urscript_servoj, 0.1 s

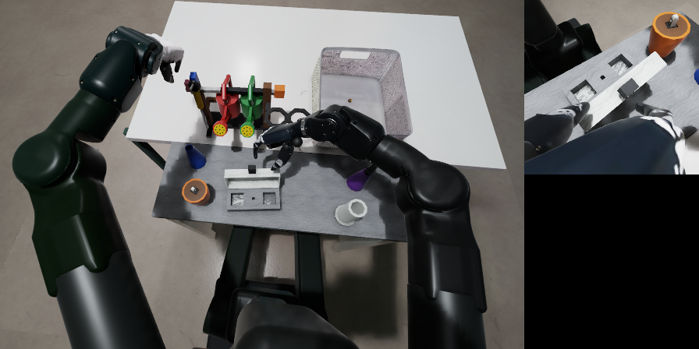R joints -89 -17 88 35 33 -12 38, 436 92 127, -57 32 -76, 51 86 -3, 53, tips -15 73 175, -17 143 183, -23 96 122, -42 99 120, -60 102 115. L joints -85 51 -69 37 21 6 -48, 616 367 234, 2 23 -97, 100 -6 0, 30, tips -4 97 169, -6 146 179, 4 105 117, 24 109 118, 42 111 116. Camera 171 60 717, 36 6 -93, 13 -99 -1
servoj([-1.5582, -0.2939, 1.5325, 0.6060, 0.5707, -0.2108, 0.6664]) # right
rq_move(117) # right
set_thumb([-0.015, 0.073, 0.175]) # right
set_index([-0.017, 0.143, 0.183]) # right
set_middle([-0.023, 0.096, 0.122]) # right
set_ring([-0.042, 0.099, 0.120]) # right
set_little([-0.060, 0.102, 0.115]) # right
servoj([-1.4909, 0.8835, -1.2086, 0.6441, 0.3622, 0.0972, -0.8335]) # left
rq_move(173) # left
set_thumb([-0.004, 0.097, 0.169]) # left
set_index([-0.006, 0.146, 0.179]) # left
set_middle([0.004, 0.105, 0.117]) # left
set_ring([0.024, 0.109, 0.118]) # left
set_little([0.042, 0.111, 0.116]) # left

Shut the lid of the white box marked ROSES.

servoj([-1.5221, -0.2873, 1.5046, 0.6002, 0.5439, -0.2125, 0.6678]) # right
rq_move(97) # right
servoj([-1.4966, 0.8801, -1.2036, 0.6454, 0.3606, 0.0882, -0.8246]) # left
rq_move(153) # left
set_index([-0.006, 0.145, 0.179]) # left
